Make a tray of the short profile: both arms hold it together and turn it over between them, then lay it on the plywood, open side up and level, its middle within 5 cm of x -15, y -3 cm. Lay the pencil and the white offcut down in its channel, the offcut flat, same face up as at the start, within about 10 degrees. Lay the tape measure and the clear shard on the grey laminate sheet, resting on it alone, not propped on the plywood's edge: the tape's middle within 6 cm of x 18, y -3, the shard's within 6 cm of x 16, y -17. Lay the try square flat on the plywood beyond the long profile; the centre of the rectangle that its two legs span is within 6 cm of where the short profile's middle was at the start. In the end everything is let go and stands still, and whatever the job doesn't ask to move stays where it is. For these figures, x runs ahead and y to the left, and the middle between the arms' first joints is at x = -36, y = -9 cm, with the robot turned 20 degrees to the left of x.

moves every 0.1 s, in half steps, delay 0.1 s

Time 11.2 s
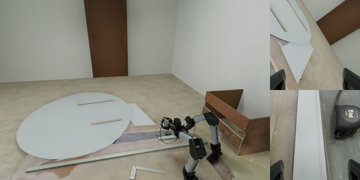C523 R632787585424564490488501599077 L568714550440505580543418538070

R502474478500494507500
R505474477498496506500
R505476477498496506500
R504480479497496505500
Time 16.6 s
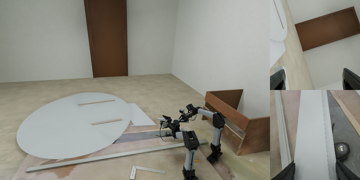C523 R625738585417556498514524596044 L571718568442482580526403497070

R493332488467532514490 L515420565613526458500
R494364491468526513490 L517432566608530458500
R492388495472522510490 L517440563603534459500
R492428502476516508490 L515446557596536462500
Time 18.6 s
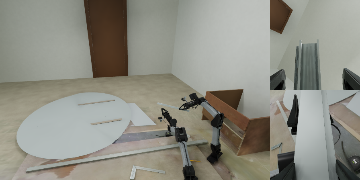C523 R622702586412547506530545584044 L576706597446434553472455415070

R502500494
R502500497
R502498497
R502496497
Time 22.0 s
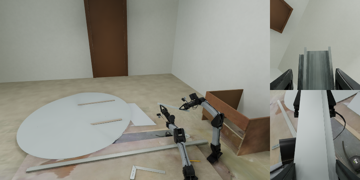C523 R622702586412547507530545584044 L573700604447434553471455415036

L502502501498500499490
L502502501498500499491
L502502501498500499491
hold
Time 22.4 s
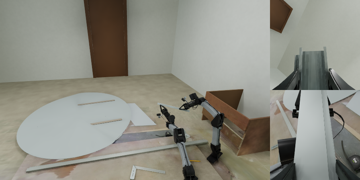C523 R622703586412548507531545584044 L573700604447434553471455415035

hold
R499496497
R498496499
R492494490495500504490 L495492497495500504490
R485490483490502508490 L488486492490502508490
R469482463478506519490 L479470481476506518490
R455468445469510530490 L470446469467510529490
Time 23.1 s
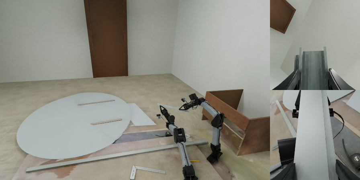C523 R621704585412548506532549581044 L572703604448436557470451418035

R448454429462512540490 L467422459462512537490
R446446425459514545490 L469410456460514543490
R450454427456514546490 L476422460456514546490
R453464429452514545490 L479444465450516544490
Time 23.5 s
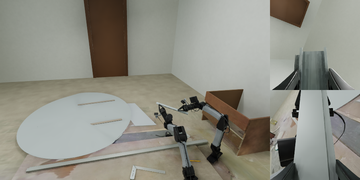C523 R614700573405530505526570567044 L567693597465442574475430433035

R456472429447516545490 L487460468446514544490
R459474426444516547490 L494468465444514547490
R468472420442516549490 L501472458442514549490
R475474417440514552490 L510476452440512552490
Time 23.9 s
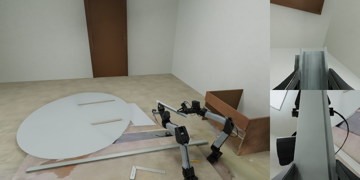C523 R608698560401510508513589544045 L566688591485458589488411456035

R485476416440512552490 L517484447439510551490
R493480419440510552490 L521494445440508549490
R502484423442508549490 L525506442441504548490
R509486427444508547490 L528508442442502546490
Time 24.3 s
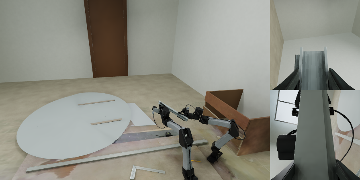C523 R606696545402489514491599515045 L569686582498485599509402485035

R519486429444506547490 L536508437445500545490
R528484430445506548490 L537506431446498546490
R539488432444502547490 L538510422445492548490
R548492436442502546490 L538514420445488548490
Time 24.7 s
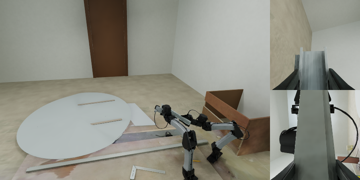C523 R609696533405475518473596491045 L575689574503510599527404509035

R560498436439498546490 L540520412444482550490
R568504435436494547490 L543526404441480550490
R576510437436490544490 L543530397441474550490
R581514441434488543490 L542530394442472549490
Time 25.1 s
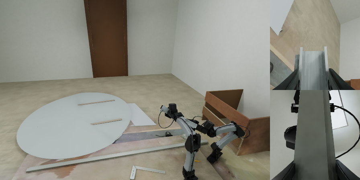C523 R620696518412459525452578460045 L586694559493542590549423540035

R574516452441488536490 L534526403450472544490
R564518463450488530490 L525522414458472539490
R548512481460494522490 L511512435472476532490
R536512492469496515490 L503504452481480526490
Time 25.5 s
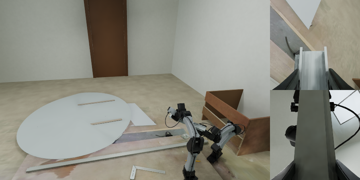C523 R631698509417451527446559440044 L594699547478559577555442560035

R519506503480502509490 L495494471491488518490
R508504510487504506490 L490486482496492514490
R503502514491506503490 L488482490500494512490
R502502516492506502490 L488480492502496511490
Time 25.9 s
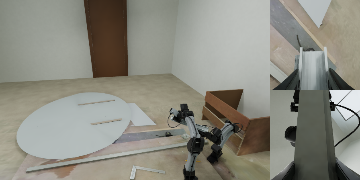C523 R634698507418449528446551433044 L595701543471563572555450567035

R502504516493508500490 L489482495502496511490
R497506515494508498490 L491482496503496509490
R499506513496508500490 L491482496502496508490
R500506514496508500490 L492484497502498508490
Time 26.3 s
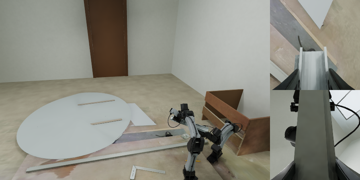C523 R634698506419448527446550433044 L595700542469563571555451567035

R500506514495508497490 L493486500503498507490
R499508513496508495490 L493494503
R499510513496508495490 L493494503
R499510513496508495490 L495494504
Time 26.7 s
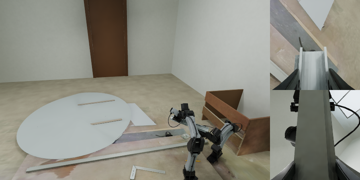C523 R634698506419448527445549432044 L595699542468562571556451567035

R499510513496506495490 L495494504
R500510512496506495490 L496496502
R498508511498506496490 L496496502
R499508509498504496490 L497496501
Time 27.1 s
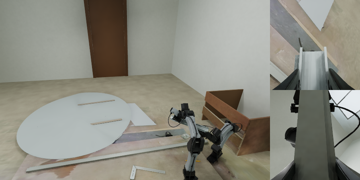C523 R634698507419448528445549433045 L595699542468562572556451567035

R500506507
R498506506
R498506506
R500504504
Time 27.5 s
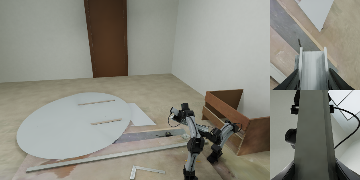C523 R634698507419449529445549433045 L595699543467561572556451567035

R500504504
R498504503498502499540
R498504503498502499540
R498498492503496502537 L504502498
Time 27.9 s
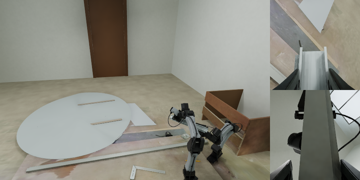C523 R634700512420453538441548435082 L593699542465561572559454567035

R496492473509486504512 L510502499501500491490
R496490469511484505506 L510502499502500489490
R496490469511484505500 L509500501504500491490
R495490471511486505500 L511498502504500491490
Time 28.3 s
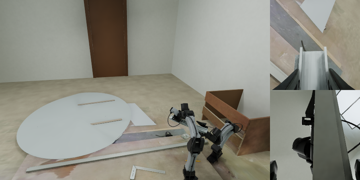C523 R635700512420453538441548435094 L594699542466561571559455567035

R496492476509488504500 L508498503504500493490
R496492481508490503500 L506498502
R499494487505494503500 L504498500
R512504489501498503500
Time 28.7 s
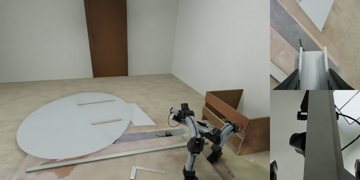C523 R634699509420450533443549434094 L594699542467562572557452567035

R529510492496502502500
R531522496504508498500 L500502504
R523530508511518490500 L500502504
R490532534527534477500 L500502504
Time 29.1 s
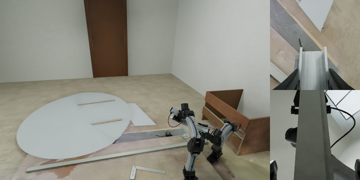C523 R637702505418449528445551434094 L594699542468561572557452567035

R462532552538544467500 L500502504
R440536585544552454500
R430538598546554447500
R434540610541548441500
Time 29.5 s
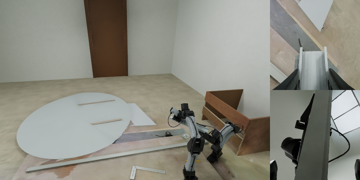C523 R633707515419456539442569457094 L594699542468561572557452566035

R440548611534544436500
R450560618526540431500
R456568619519536429500
R465574620510532426500
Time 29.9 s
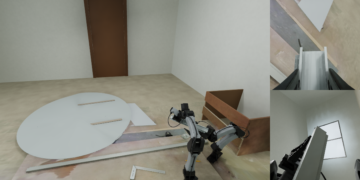C523 R624715538421475556461591486094 L594699542468561572557451566035

R474578619504528424500
R484582613496524426500 L497524491491492499490
R497584612490522427500 L492546483483484496490
R507590604483520427500 L487592468471468493490
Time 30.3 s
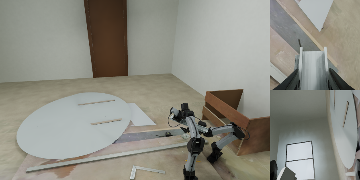C523 R621727555426501567491599489094 L594699542467562572556452567035

R514594600477518425500 L482628455460456491490
R525594590470514428500 L481656448454446494490
R537596583467512429500 L478662445453440498490
R547600571461510432500 L476664444458438506490
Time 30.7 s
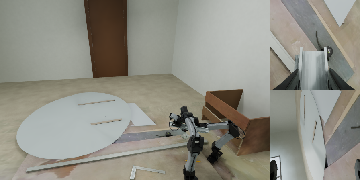C523 R622741571438535570525594475094 L593717537459574553541463583035

R552600560455510433500 L475662443461438513490
R559596545450508434500 L474658440465440521490
R567592536446508436500 L475652443470442528490
R577586524441508440500 L475652446476448534490
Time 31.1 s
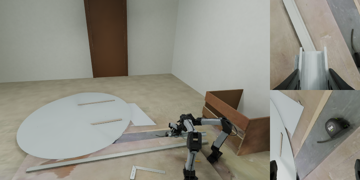C523 R627756582457568560549573453094 L592745530446581524518483597035

R586582515437508443500 L477652452481452537490
R593574500435508446500 L478650460487462535490
R596566491431510448500 L481646466492470531490
R597556486431510456500 L483622475496480524490
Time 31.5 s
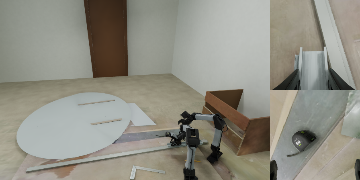C523 R639769587481593532561537430094 L590775523432574499497498600035

R592550486433512459500 L488598482499488521490
R579560489447510468500 L489566488499494516490
R561570490459508476500 L490544486496496514490
R545564486474504481500 L489532484492498512490
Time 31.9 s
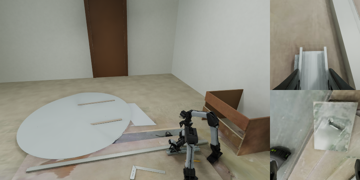C523 R648778587494600505559507420094 L590790523430571497491495600035

R533550490486502484500 L488526478488500511490
R526530493494500487500 L488518474486500510490
R523520498498500489500 L491512473485500509490
R519512503499500490500 L493512474484500506490
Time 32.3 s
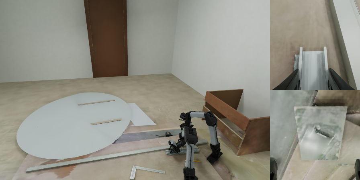C523 R650783586496600499559502419094 L589792523428569499492493599035

R519512503500500488500 L494512472482500505490
R522510502500500488500 L494512472483498504490
R522512502499500487500 L494512472483498504490
R521510501499500487500 L496510473484498502490
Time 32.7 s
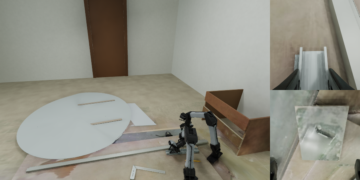C523 R650784586496600499559502420094 L589792523427568498492494599035

R518508502499500490500 L499510476486498500490
R514502500500500493500 L501508479489498498490
R510498499 L501508479489498498490
R506496499 L500508481489500498490
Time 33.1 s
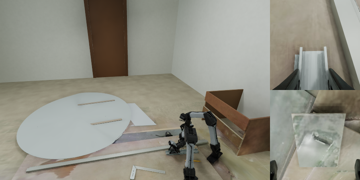C523 R652785586500600499560499420094 L589792522426567496492496600035

R501496498 L501508484491500499490
R498496499 L502508489494500498490
R497498501 L503506492
R497498501 L500506496
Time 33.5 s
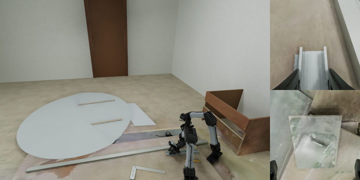C523 R652785586501600499560498420094 L588792521425566495492499600035

R496498502 L500506496
R497498501 L500506496
R497498501 L502506497
R497498501 L502506497
R497498501 L502506497
R497498501 L502506497
R497498501 L500506496
R497498501 L502506497
L502504497
L502506497
R493518503502500504500 L500506496498500499515
R488536504506500506500 L502506497499500497515
R490558501 L501504498499500497512
